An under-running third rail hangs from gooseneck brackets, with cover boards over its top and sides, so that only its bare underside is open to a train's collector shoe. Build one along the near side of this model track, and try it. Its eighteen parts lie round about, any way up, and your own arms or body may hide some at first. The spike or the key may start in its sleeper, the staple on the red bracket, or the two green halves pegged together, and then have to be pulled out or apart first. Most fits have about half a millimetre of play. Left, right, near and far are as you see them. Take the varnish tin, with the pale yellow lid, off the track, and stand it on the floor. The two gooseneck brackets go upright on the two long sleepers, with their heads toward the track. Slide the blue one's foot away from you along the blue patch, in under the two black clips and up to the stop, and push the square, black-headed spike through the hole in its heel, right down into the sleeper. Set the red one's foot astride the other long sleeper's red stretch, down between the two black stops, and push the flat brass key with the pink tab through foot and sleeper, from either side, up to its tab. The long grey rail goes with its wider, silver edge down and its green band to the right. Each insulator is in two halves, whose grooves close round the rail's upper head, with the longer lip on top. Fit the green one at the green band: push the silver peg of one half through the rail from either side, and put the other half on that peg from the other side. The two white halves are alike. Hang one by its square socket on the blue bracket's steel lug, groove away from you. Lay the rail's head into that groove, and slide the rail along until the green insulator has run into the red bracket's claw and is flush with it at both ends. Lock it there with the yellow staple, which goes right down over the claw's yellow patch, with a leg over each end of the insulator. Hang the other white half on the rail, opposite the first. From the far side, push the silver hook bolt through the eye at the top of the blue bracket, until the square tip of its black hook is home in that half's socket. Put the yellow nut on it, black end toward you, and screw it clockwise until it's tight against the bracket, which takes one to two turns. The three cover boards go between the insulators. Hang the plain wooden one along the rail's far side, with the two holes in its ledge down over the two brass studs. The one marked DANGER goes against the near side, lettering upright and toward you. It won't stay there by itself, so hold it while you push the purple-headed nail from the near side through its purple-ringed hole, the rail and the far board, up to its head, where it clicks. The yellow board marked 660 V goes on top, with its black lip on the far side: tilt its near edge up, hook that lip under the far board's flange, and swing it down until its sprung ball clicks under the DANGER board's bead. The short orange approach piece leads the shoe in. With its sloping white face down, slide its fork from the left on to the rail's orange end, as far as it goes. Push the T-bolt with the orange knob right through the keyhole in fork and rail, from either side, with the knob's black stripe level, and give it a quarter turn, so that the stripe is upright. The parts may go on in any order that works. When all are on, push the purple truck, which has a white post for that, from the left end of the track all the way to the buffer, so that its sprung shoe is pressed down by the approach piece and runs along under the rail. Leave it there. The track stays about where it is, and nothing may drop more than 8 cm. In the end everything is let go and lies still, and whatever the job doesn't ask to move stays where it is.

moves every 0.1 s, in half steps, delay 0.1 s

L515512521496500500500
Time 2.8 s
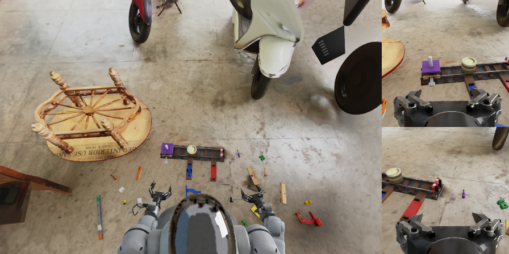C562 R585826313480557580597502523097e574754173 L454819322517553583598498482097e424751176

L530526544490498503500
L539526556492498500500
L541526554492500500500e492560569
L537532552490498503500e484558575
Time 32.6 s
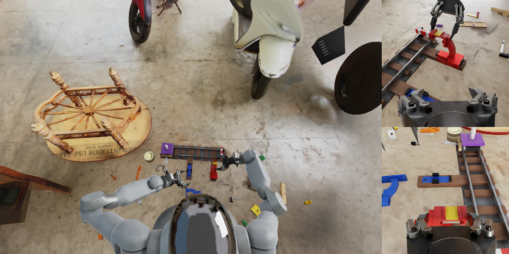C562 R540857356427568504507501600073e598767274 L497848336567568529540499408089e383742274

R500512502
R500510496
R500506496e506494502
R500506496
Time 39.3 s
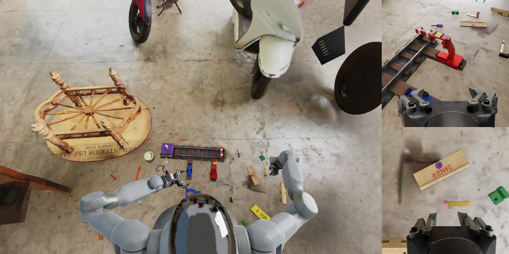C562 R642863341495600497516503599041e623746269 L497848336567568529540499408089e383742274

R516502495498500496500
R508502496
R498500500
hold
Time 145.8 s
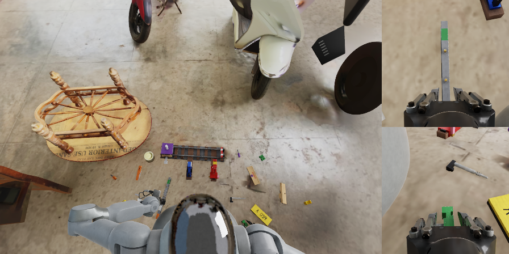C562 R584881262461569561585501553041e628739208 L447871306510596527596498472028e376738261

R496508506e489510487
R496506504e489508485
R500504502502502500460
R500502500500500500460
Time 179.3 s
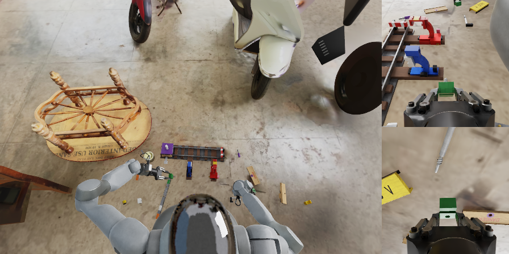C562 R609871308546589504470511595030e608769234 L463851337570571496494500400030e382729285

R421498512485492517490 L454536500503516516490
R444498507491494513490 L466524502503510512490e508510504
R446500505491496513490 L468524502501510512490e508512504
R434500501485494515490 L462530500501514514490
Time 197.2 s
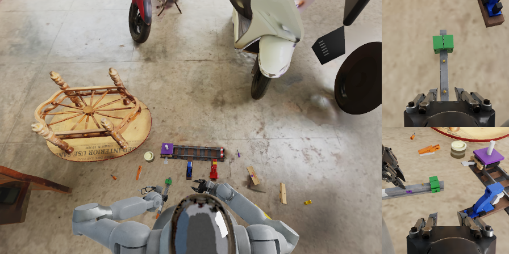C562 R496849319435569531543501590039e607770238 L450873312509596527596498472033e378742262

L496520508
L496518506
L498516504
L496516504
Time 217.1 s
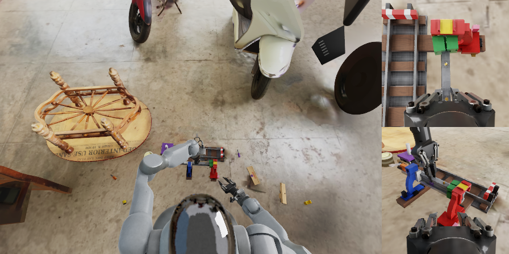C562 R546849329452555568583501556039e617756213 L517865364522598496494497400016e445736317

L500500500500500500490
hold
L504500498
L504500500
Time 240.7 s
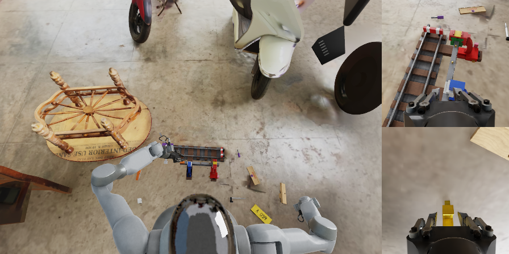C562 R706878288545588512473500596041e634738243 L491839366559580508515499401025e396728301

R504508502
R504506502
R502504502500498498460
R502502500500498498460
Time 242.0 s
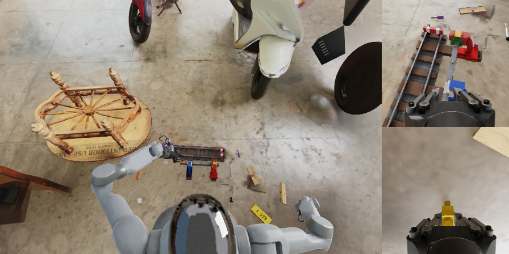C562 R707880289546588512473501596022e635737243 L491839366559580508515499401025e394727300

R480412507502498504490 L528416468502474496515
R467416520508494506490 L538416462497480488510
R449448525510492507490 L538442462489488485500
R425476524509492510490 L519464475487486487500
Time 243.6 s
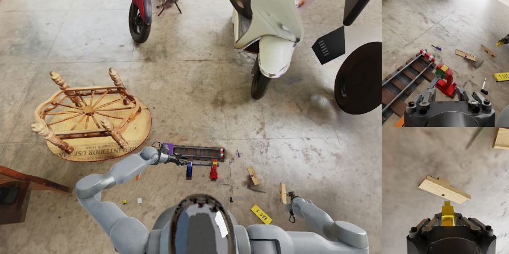C562 R666858302522590537461473588022e644709237 L499816355578562509541459419039e384727289

R456486510506494508490 L500498496489494489500
R455486512506494508490 L500498496489494489500
R445484515509494510490 L502494492487492487500
R429480520511492511490 L502496492485492485500
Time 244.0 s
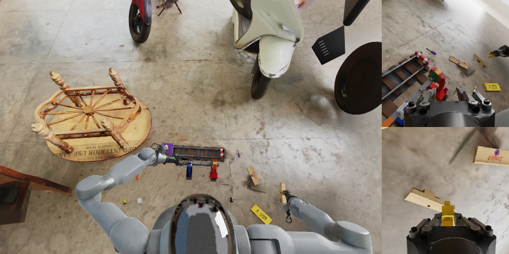C562 R655855306514589544459465584022e644706237 L499815355583555508541448425039e384729287

R454486510506494506490 L502498494489494491500
R454486510506496508490 L502500498489494491500
R443482517511494509490 L506494492485494485500
R431480520511492511490 L504498492483492483500
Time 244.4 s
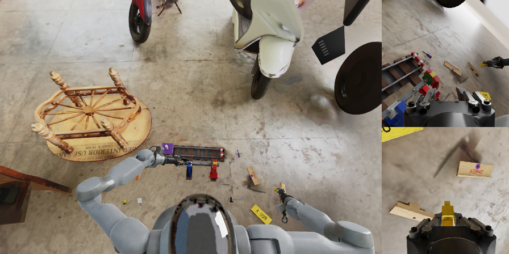C562 R645852309507587550457458580022e644704237 L499814353588547507539437433039e384731286

R454488510506494508490 L502500496489494491500
R457486512508494508490 L504498494489496491500
R443482517511492509490 L506492494485494485500
R429480520511492511490 L504498492483492485500
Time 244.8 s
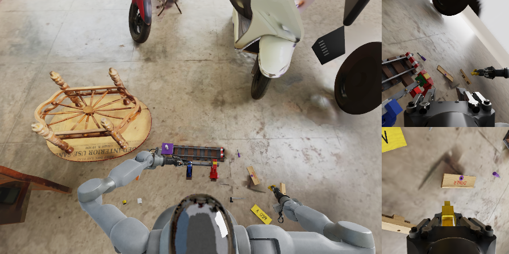C562 R634849312498583555457450575022e644704237 L499813352592539507536428441039e384733285

R455486512506494508490 L502502494489494491500
R453488513506494508490 L504500494489496489500
R441484517511492509490 L508496492485494485500
R427480520513490513490 L506498492483492485500
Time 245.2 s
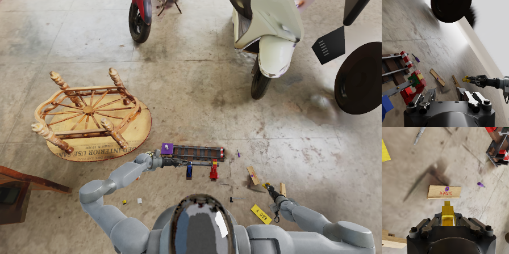C562 R623846316490579560456442569022e644704237 L500813351595531508531419450039e385735284

R452488511506494508490 L504500494487496491500
R452488511506494508490 L504500494487496489500
R439482517511492511490 L506496494485492485500
R427480522511492513490 L503502490483492485500
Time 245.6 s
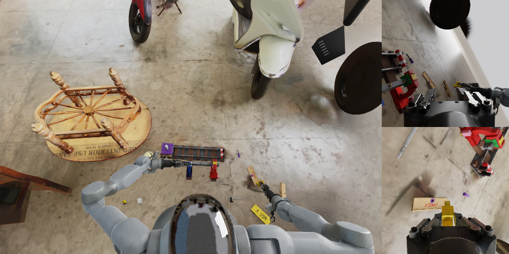C562 R612843319482574565457435563022e644706236 L500812351597523510525412460039e386738283

R451488515506496508490e497518488 L504500494489496491500
R449484517508494508490e497520486 L504498496489496491500
R439476525513492511490 L504496494485494485500
R428472532515492513490 L505502490481492483500
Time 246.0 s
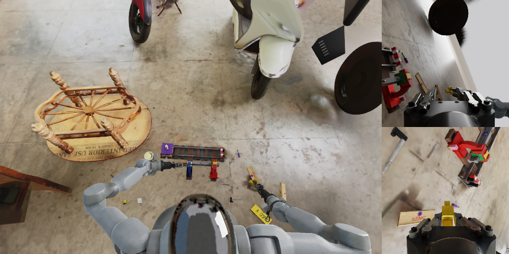C562 R601841323474569568459429556022e644709235 L500812350598515513518407469039e387741281

R453486515506496508490 L504504494487494491500
R451484517509494510490 L504500496489496491500e506504506
R441480523513492511490 L504496496485494485500e510508505
R429480524513492513490 L503506490483494485500
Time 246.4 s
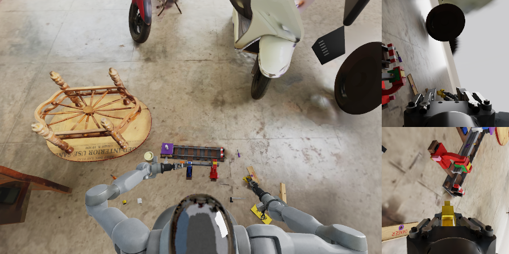C562 R589838326466562571461422550022e643713234 L500811349598507516510403480039e388743281

R455486516506496508490 L504506492487496491500
R455484518508496508490 L504506494487496491500
R439478523511492509490 L504502496485494485500
R427476524513492513490 L504506492483492485500
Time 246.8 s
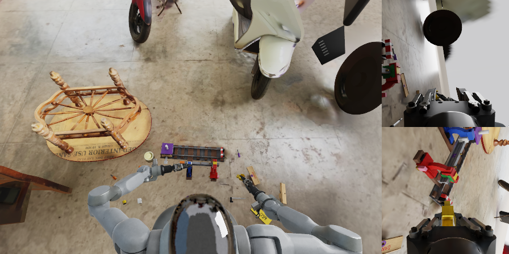C562 R578835329459556572464417543022e642719233 L500812348598500520502400490039e390746280

R453482519509496510490 L502506496487494491500
R453486517506496508490 L502504496487496489500
R441480521511492509490 L504504498485494485500e516512507
R429478524513492513490 L504512496483494485500e516514505
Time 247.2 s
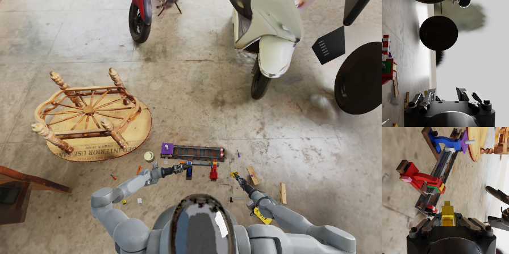C562 R567831333452548574468412536022e640725233 L500813348596493526493400501039e392749279

R455486516506496508490 L502512494490498493500
R455488514506496508490 L500504498
R441482517511492509490e482544493
R429480520511492513490e476554493
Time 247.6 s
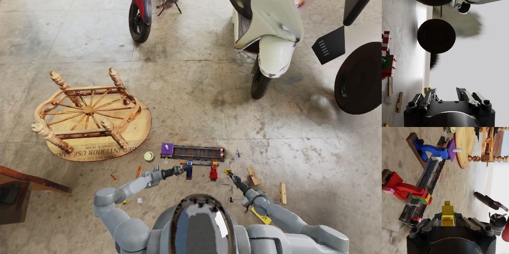C562 R555829336445540574472408529022e637732233 L500815347596491527490401505039e394751280

R457486518506496508490
R457484518508496508490 Le503490516
R443480521511494509490 Le503488518
R429478522511492511490
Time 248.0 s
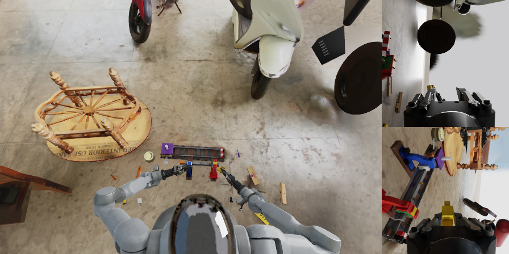C562 R545825340440532574477405522022e633740233 L500815347596491527490401505039e394750281

R453486515506496508490
R455486516506496508490
R443484519509494510490
R435480521511494511490
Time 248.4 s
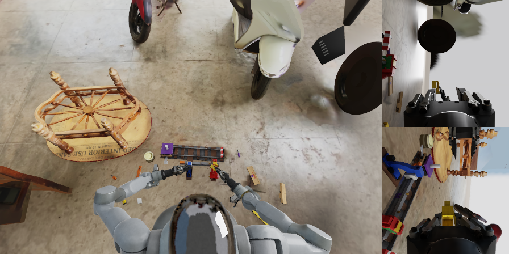C562 R533822344436524573482403516022e629747235 L500815347596491527490401505039e394749282

R453488513506496508490 Le503492514
R462490510504496506490 Le503492516
R465490512506496506490
R467490512506496506490e478528501
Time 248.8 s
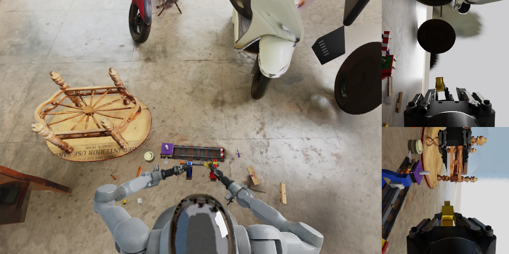C562 R524819347432517572486402510022e625753236 L500815347596491527490401505039e394748283

R472492507502496504490
R480492509502500504490
R484492509
R486494509504498502490
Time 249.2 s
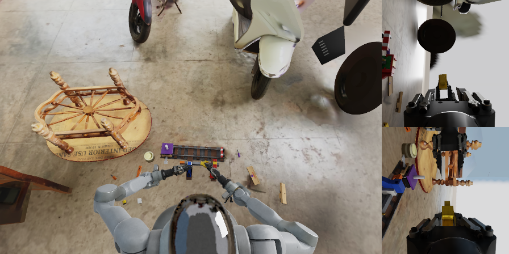C562 R519818348431514571488401509022e622757237 L500815347596491527490401505039e394748284

R488494507
R488498505502498502490 Le503492512
R484496505 Le503492514
R490496505
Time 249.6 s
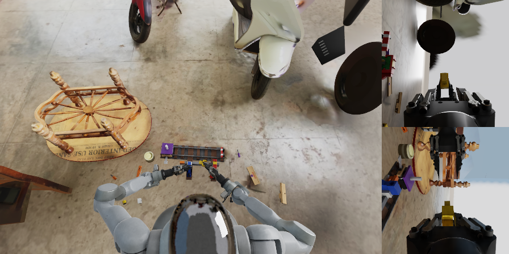C562 R517818349430513570489401507022e621758238 L500815347596491527489401505039e394747284

R496498502
hold
hold
hold
L521500515498500498484
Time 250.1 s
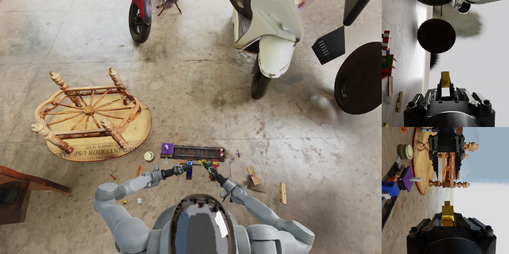C562 R516817349429512570489401507022e620759238 L500815347596491527489401505039e395747286

L539500526498500498484
L542498530500500500489
L527500527
L521500519
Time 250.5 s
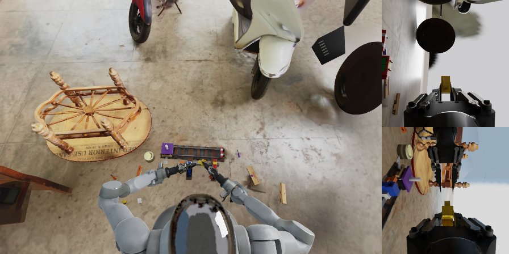C562 R516817349429512570489401507022e620759238 L508815352596491527489401506024e399749288

L521500511
L516498507
L514500507
L512500507
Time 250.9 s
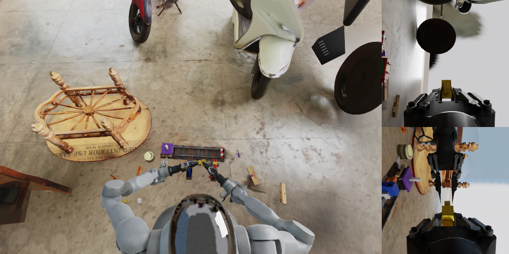C562 R516817349429512570489401507022e620759238 L511814353596491527489401506024e401750289

L514498507
L508500508
L506500506
L506500504e507492514
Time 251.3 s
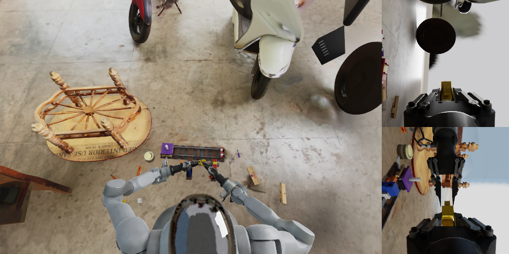C562 R516817349429512570489401507022e620759238 L514814354596491527489401506024e402750290

L502500504498498500476e505492514
L502502498498500500476
L500504496500500500486
L500502498500500500490
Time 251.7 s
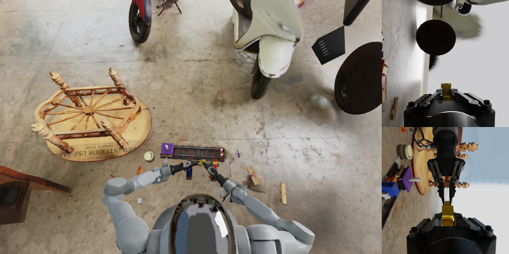C562 R516817349429512570489401507022e620759238 L514814355596491528488401506011e403749292

L500502498500502500490
L500502498500502500490
hold
hold
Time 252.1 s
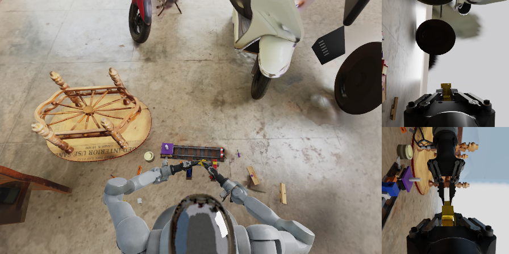C562 R516817349429512570489401507021e620759238 L514814355596490528488401506011e403749292

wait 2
R500500500500500502514
R500500500500500502511
R500500500500500500509
hold
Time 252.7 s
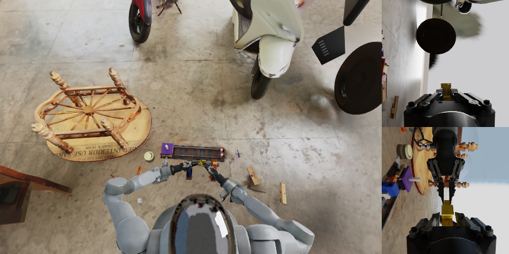C562 R516818349429512570490401507031e620759238 L514814354596491527489401507012e403749292

hold
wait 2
R509496487
R519496479
R525498477
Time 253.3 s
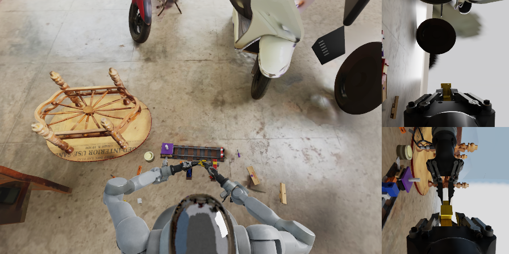C562 R518817347429512569490401507031e621758238 L514814354596491527489401506012e403749292

R515498489
R512498491
R511498489
R513500487
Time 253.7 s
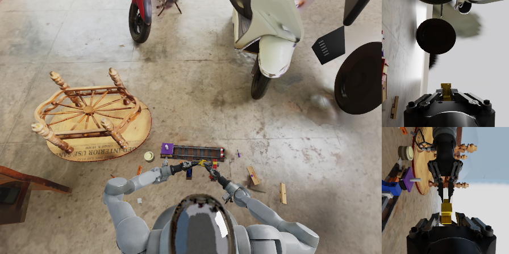C562 R520817345429512569489401507031e623755236 L514814354596491527488401506012e403749292

R513498489
R513498489
R513498489
R510498493
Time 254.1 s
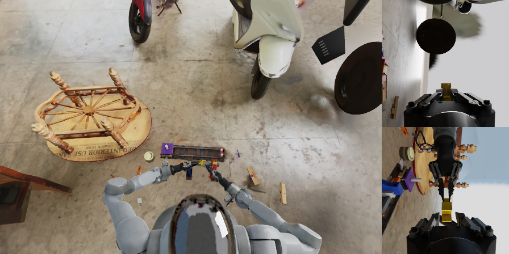C562 R522817342429512569489401507031e625753235 L514814354596491527488401506012e403749292

R506498498
hold
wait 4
R528506491492502500500 L508506502510506507490
R555512481484504501500 L516514505521514513490
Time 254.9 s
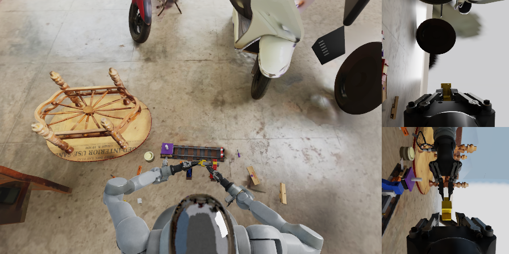C562 R525816341430513570491401509031e626751234 L515815354596492525490401504012e404749293

R555514481484502499500 L515510509519512511490
R550522501478504501500 L513514511519512515490
R553530517468508502500 L516522505525518519490
R537518516480504499500 L513510509519512511490
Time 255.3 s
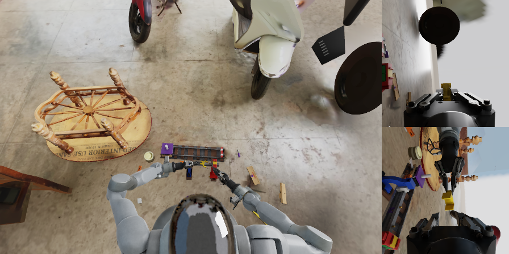C562 R536822340433526569492404528031e631744233 L519817355599499513501401489012e408748297

R537514518480504501500 L511510509517510511490
R547528520466508502500 L512522503523516519490
R559530525464508500500 L521516511529520520490
R558526527464506502500 L521514513531520518490
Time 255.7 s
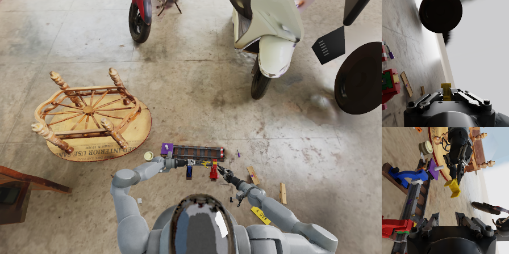C562 R545826343435539566496412548031e633740235 L523819356600508503509404472012e413745303

R560530527464508502500 L517518511529520520490
R562530529464508500500e503496512 L517518509527520521490
R559530525464508500500e499502514 L517516511529520518490
R562526531466510502500 L517518509529520518490
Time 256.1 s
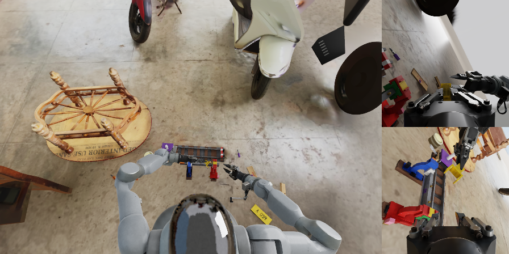C562 R556833346438556555500429571031e634738238 L528823357597522492516414451012e419740309

R558530529464510502500 L517518509529518520490
R560532527464510502500 L517516509529518520490
R558530529464510502500 L518512503529520518490
R560534529462510502500 L518514503529522518490e521480517
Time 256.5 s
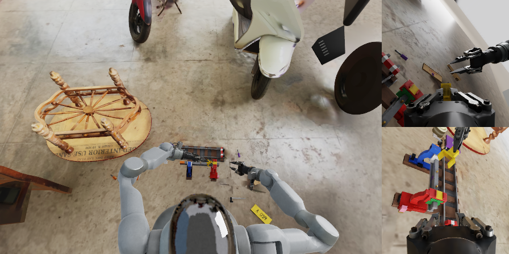C562 R567838350440568542506452587031e633741245 L532826358591539486519430432012e424735314

R560534529462510502500 L518514505527522519490e521482515
R561538527462510502500 L522512509527520519490
R560540527462510502500 L520512509529520518490
R560540527462510502500 L518514505529520518490
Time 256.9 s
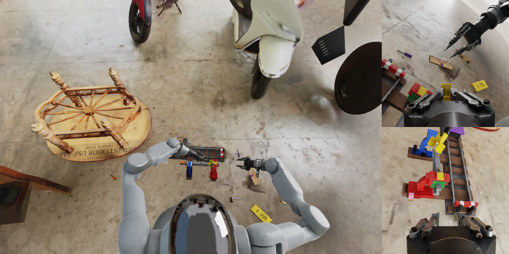C562 R579843355441577525512478597031e628745256 L536830359582555482516448416012e428730317

R535526518478506501500 L510508501517512511490
R535526518480508501500 L512506501515512511490
R547536514468508502500 L510516505523516517490
R535524520478506503500 L514506503517512511490e512494505
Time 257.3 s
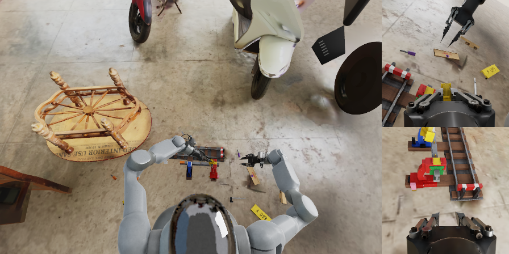C562 R589847359441580512517497598031e622748268 L539833360574566484512463408012e433726320

R511514509492502500500 L516508499517514511490e514498503
R502510496 L512518507523516517490
L524514507527520519490
L524514507529522518490
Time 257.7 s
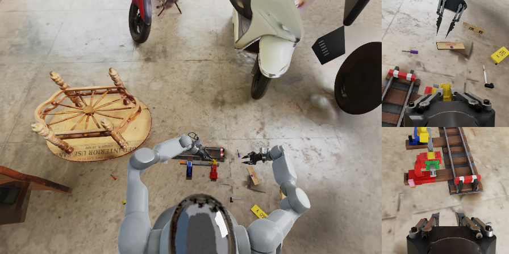C562 R590849360441580511519501598031e618749275 L543835361565575487504479402012e438724322

L518524505529520518490
L518524505525518519490e530504502
L512518501515512513490e518512497
L510512501506504504490
